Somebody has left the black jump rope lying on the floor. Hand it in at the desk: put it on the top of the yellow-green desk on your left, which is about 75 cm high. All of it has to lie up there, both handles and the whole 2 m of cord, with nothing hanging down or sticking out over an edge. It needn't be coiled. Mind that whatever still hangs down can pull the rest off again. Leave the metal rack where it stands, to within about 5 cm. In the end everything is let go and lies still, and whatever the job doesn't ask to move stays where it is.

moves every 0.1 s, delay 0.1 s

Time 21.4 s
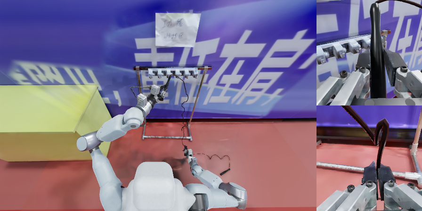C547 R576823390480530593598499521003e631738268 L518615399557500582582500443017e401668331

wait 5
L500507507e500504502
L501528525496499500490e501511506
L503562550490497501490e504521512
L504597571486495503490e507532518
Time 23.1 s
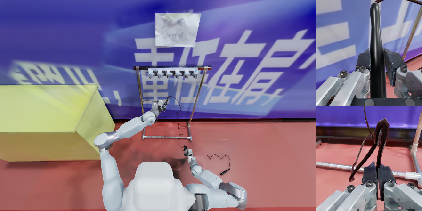C547 R576823390480530593598499521003e631738268 L523730445544543579588496453017e409703342

L499654481486502509490e509547498
L501678463487505511490e513558494
L498652460486504510490e510546494
L497639444487506509490e509544490
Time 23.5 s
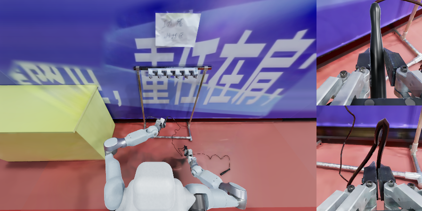C547 R576823390480530593598499521003e631738268 L522793433539563567586500449017e413725340

L500647427488510509490e512551485
L497624432487507508490e509540487
L497604429490507507490e509536485
L500601421492510506490e511538482
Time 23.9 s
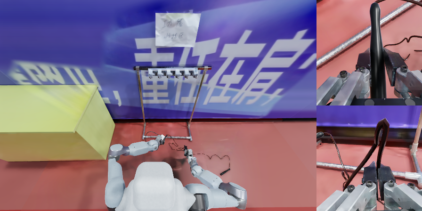C547 R576823390480530593598499521003e631738268 L521834412539573556580503440017e417740335

L498585428490508506490e507529485
L497563439492507504490e506523487
L500550448495507503490e506520488
L497549446494506503490e505518488
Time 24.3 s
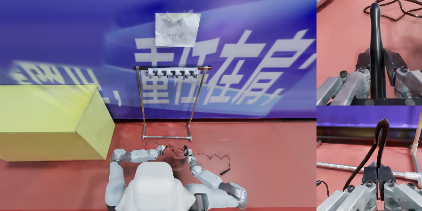C547 R576823390480530593598499521003e631738268 L520866383539582542572501431017e419749331

L500520476497502501490e502508495
L500504497
hold
hold
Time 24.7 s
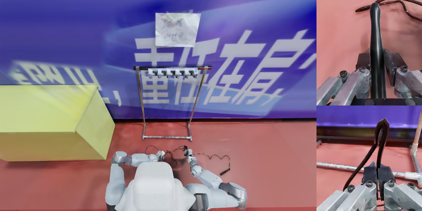C547 R576823390480530593598499521003e631738268 L519871378539583540571500429017e420753328

L500501498
L500501498
hold
hold
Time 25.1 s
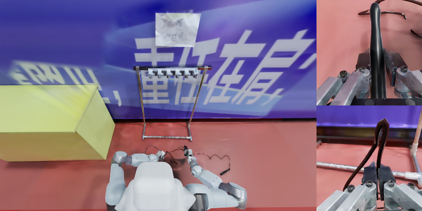C547 R576823390480530593598499521003e631738268 L519871378539583540571500429017e420753328

hold
hold
hold
hold
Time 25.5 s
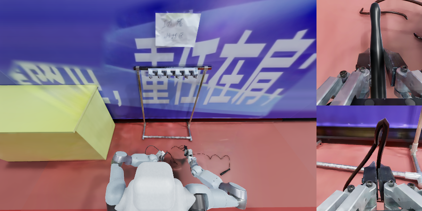C547 R576823390480530593598499521003e631738268 L519871378539583539571500429017e420753328

hold
hold
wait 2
L497509496
L494517493
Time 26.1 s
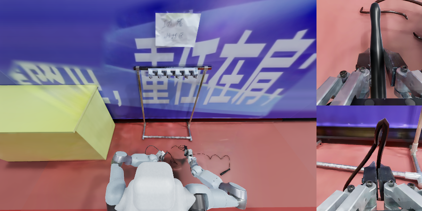C547 R576823390480530593598499521003e631738268 L519872377539583539571500430017e420753328

L493520492
L496512496
L497509497
L497509498
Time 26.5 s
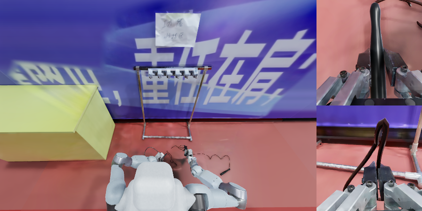C547 R576823390480530593598499521003e631738268 L517877375539583539571500430017e421756326

L497511496
L498509497
L498508498
L498507498
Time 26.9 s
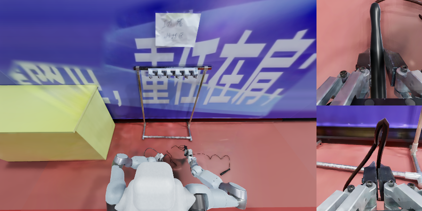C547 R576823390480530593598499521003e631738268 L516881374539583539571500430017e421757325

L498507498501501500490
L499506498
L499504498500501500539
L500501500500500500539e499503496
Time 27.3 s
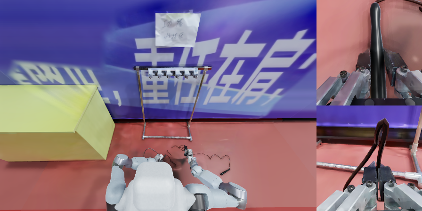C547 R576823390480530593598499521003e631738268 L515883373540583539571500429022e422758324

L500500501501500500533e499503496
L499501501501500500514
hold
hold
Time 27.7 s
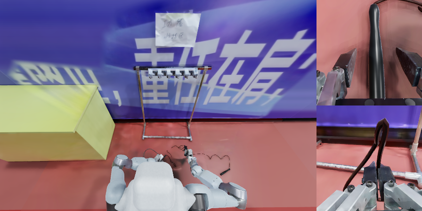C547 R576823390480530593598499521003e631738268 L515883373540583539570500429055e421759324

hold
hold
hold
hold
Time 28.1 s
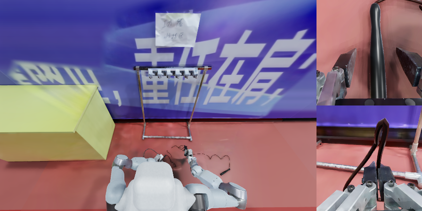C547 R576823390480530593598499521003e631738268 L515883373540583540570500429055e421758324

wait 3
R493477499500499500497 L494487493500500500518
R487455499501498501497 L488474487499500500518
R483440500503497502497 L488467485499500499530
R481441499502497501497 L491465485500500499521
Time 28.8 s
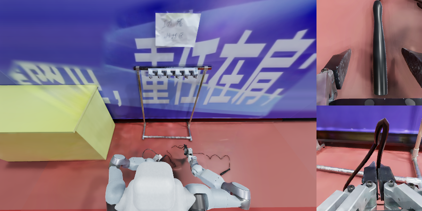C547 R572809390478529593597500523003e634730267 L510876370539583540571501430077e413755323

R481440499502497501497 L492464486501501498524
R481439499503497501497 L492463488502501497515
R482440499503497501497 L490463493503501496509
R482440499502497501497 L491462494504501495500
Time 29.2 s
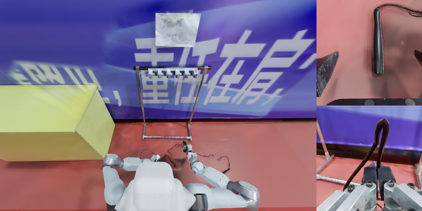C547 R566787389474527593596500527003e638716266 L505862366542581542571500429100e401747321

R482440499502497501497 L491462497504501495500
R481439499503496501497 L492462497504502494500
R480440498503496501497 L492462498505502494500
R479440498503496501497 L490463498505501495500
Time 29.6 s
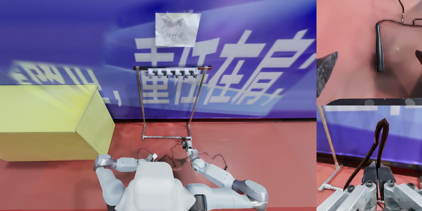C547 R559764389470524592595500531003e640703265 L501847367548574547570500429101e390740317

R478440498503496501497 L491463497505501494500
R478440499503496501497 L491462497505502494500
R477441498503495502497 L490464497504502495500
R477440498504494502497 L491463498505501494500
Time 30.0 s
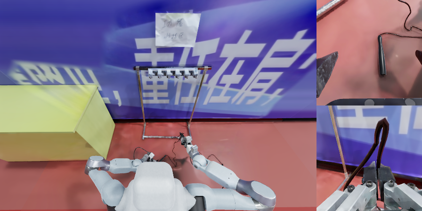C547 R551742389464522591593502536003e639694262 L496832367554567551569499428101e381732311

R477441498504494501497 L491462499505501494500
R476441498504495501497 L490463497504501495500
R475441498505494501497 L491462499505501495500
R474441498505494502497 L491462499505501494500
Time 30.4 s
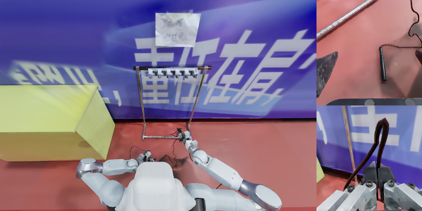C547 R541720388457518588590501544003e639693262 L491818367560558555568499427101e373724303

R474442498504494502497 L491462499505501494500
R473441498504493502497 L490462500506501495500
R473440498505493503497 L491462499506502495500
R474440499505494503497 L490462499505501494500
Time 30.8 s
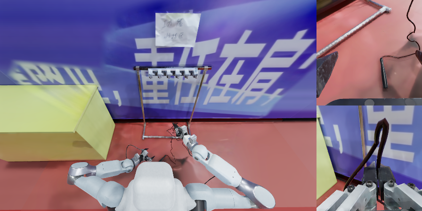C547 R530700387448514584585502552003e639706271 L487803366565549558567499426101e367717294

R473441498505493503497 L490461500505501494500
R472439498505492504497e483519554 L490461500505501495500
R472442498505493504497e483500551 L490462501506501495500
R472444498504493502497 L490462500506501494500
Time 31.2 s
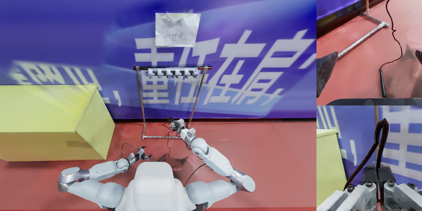C547 R519677387439507579579502561003e633718292 L482788367569539560566499425101e362710283

R471446497504492502497 L489462500505501494500
R473444499504493503497e482476541 L489462501505501495500
R473447499503493503497e485467534 L490461501506501495500
R474446499504493502497 L490461500506501494500
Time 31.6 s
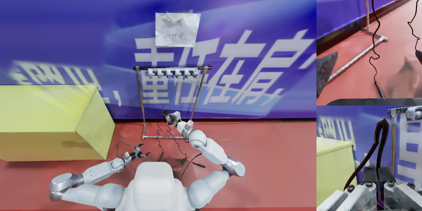C547 R507657386431502572572501569003e625713310 L478773367573529562565499424101e360705273

R472447498503493502497 L489462500505501494500
R472446498503493503497e481463526 L489463500505500495500
R472446498503493503497e483459520 L489462501506500495500
R473448499503493502497 L490462500506501495500
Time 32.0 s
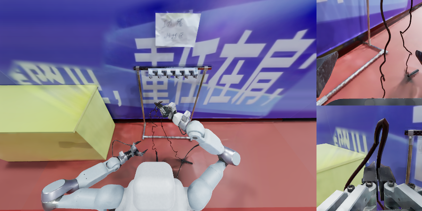C547 R494636385423497564564500577003e618701322 L473758367576519563564499423101e359701264

R485468500502496501497 L494477500503501497500
R497489503e498490501 L499491500
R501499503e503495496 L501498499
hold
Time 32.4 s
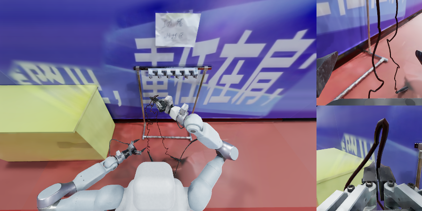C547 R490628385421495561561499579003e615694326 L471753367576515563564499423101e359699260

hold
hold
hold
hold
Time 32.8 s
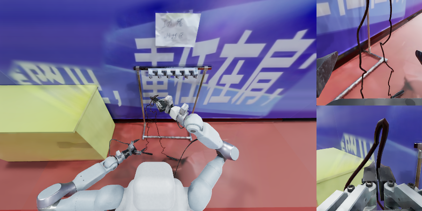C547 R490628386421495561561499579003e615694325 L471752367576515563563499423101e359699260

hold
hold
hold
hold
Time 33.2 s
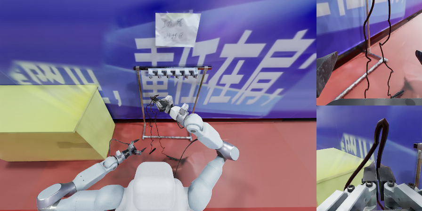C547 R490628386421495561561499579003e615693325 L471752367577515563563499423101e359699260

hold
hold
hold
hold
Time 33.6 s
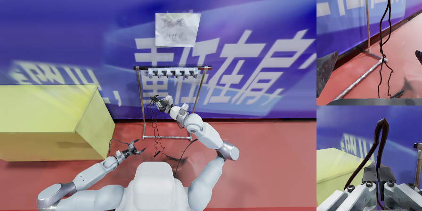C547 R490628386421495561561499579003e615693325 L471752367577515563563499423101e359699260

hold
hold
hold
hold
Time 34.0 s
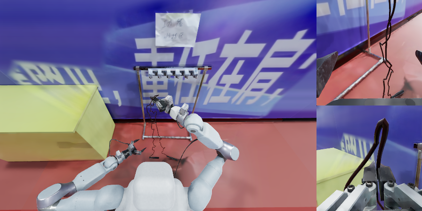C547 R490628386421495561561499579003e615693325 L471752367577515563563499423101e359699260

hold
hold
hold
hold
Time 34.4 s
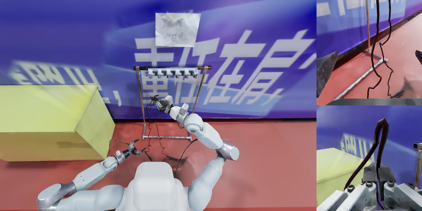C547 R490628386421495561561499579003e615693325 L471752367577515563563499423101e359699260

hold
hold
hold
hold
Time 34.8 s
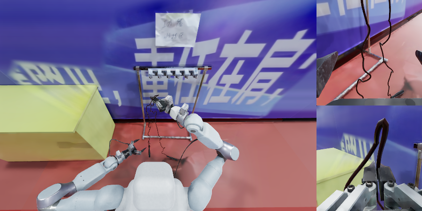C547 R490628386421495561561499579003e615693325 L471752367577515563563499423101e359699260

hold
hold
hold
hold
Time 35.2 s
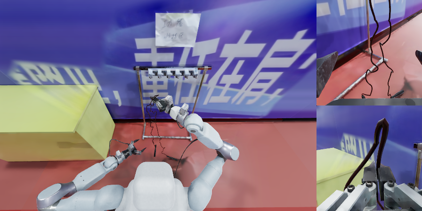C547 R490628386421495561561499579003e615693325 L471752367577515563563499423101e359699260

hold
hold
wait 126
R509500500 L509502500
R518500501 L517505501
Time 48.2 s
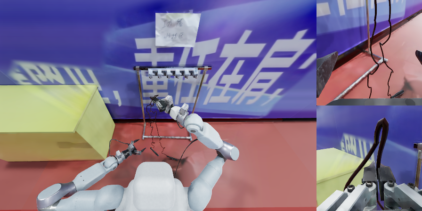C547 R491628385421495560561499580003e617693323 L472752368576515563564500423101e359700262

R522500502e522494476 L523507498
R522500502e523490473 L523508498
R523501502 L523508498
R521501502 L523508498
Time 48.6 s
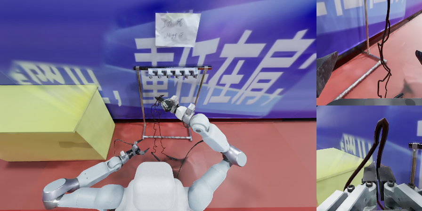C547 R501628385421495561561500580003e623692315 L481755368576515563564500423101e360703269

R521501502e516494477 L522508499
R522500503e517492474 L522507498
R523500503 L522507498
R521500502 L523507498
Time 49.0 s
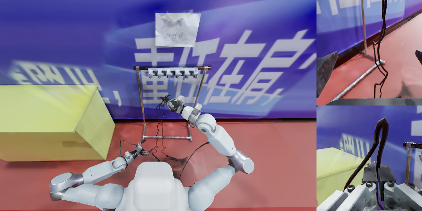C547 R509628385420495560560500580003e629691306 L489757367576515563564500423101e361707278

R522500502 L523508499
R522500503e511495477 L522508498
R520500503e511493477 L520508498
R518500503 L516507499
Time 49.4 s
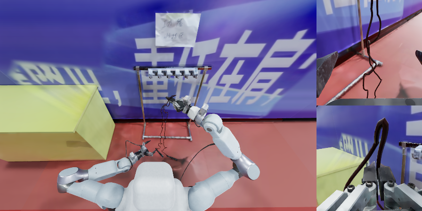C547 R518628386421495561561500580003e632691299 L498760367576515563564499423101e363711287

R513500501 L513506500
R508500501 L507504500
R506500501 L506504500
R507500501e504493489 L506504500
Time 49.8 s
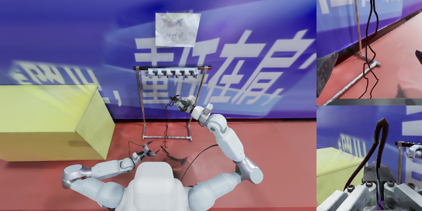C547 R521628386421495561561500580003e634690295 L502761367576515563563499423101e365714292

R508500502e504493487 L507504500
R508500501 L507504500
R507500500 L507504500
R507500501 L506504500
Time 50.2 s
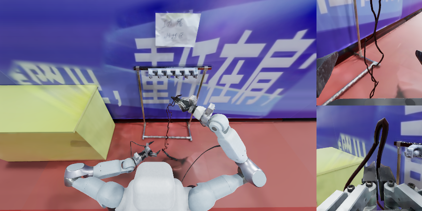C547 R524628386421495561561500579003e635689292 L505761366577515563563499423101e366715294

R504500501 L503503500
Re501496495 L501503500
Re501496496 L500502500
hold
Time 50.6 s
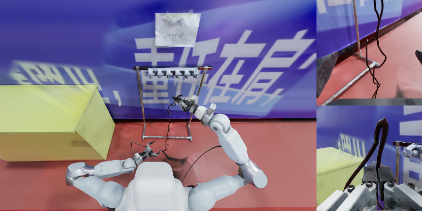C547 R525628386421495561561499579003e635689291 L506762366577515563563499423101e367716295

hold
hold
hold
hold
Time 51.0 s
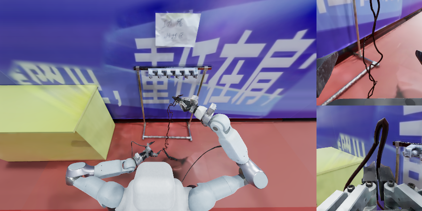C547 R525628386421495561561499579003e635689290 L506762366577515563563499423101e367716295

hold
hold
hold
hold
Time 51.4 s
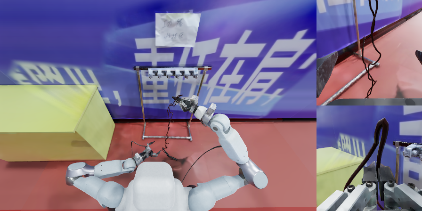C547 R525628386421495561561500579003e635689290 L505762366577515563563499423101e367716295

hold
hold
hold
hold
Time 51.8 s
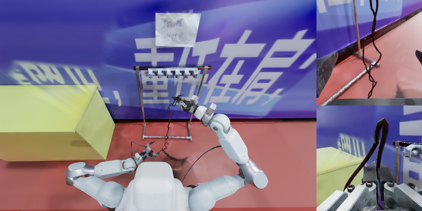C547 R525628386421495561561500579003e635689290 L505762366577515563563499423101e367716295

hold
hold
hold
hold
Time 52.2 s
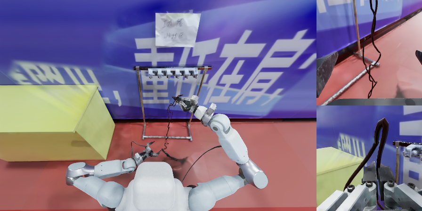C547 R525628386421495561561500579003e635689290 L505762366577515563563499423101e368717297

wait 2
L511502511
L522504521
L519501520
L518501521
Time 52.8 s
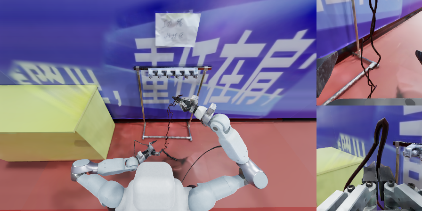C547 R525628386421495561561500579003e635689290 L512764371577515562563499422101e372720304

L522503525
L519501521
L517501521
L519502522
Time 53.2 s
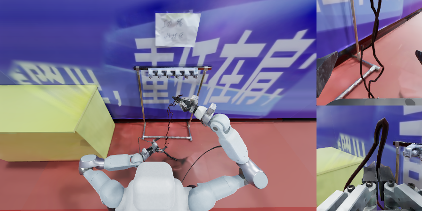C547 R525628386421495561561500579003e635689290 L520766379577516562563499423101e378724313

L519500520
L509499513
L508499511
L509500512
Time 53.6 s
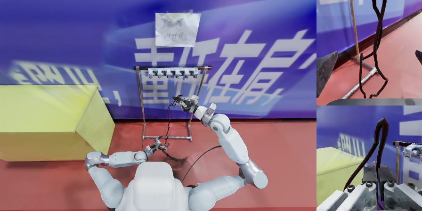C547 R525628386421495561561500579003e635689290 L526767384577516562563499423101e384727319

L510499511
L507499510
L505498508
L504498507
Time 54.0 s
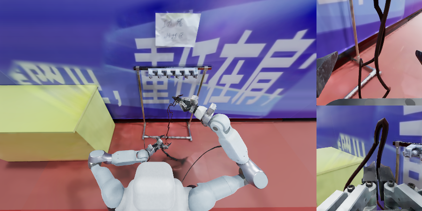C547 R525628386421495561561500579003e635689290 L530768387577515562563499423101e387728322

L505498507
L506499507
L505498507
L502498505501500500460
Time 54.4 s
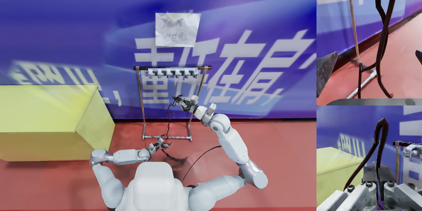C547 R525628386421495561561500579003e635689290 L532768388577515562563499423101e389729323

L500497503501500500460
L500497501501500500460
L500497501500500500460
L500497501500500500460
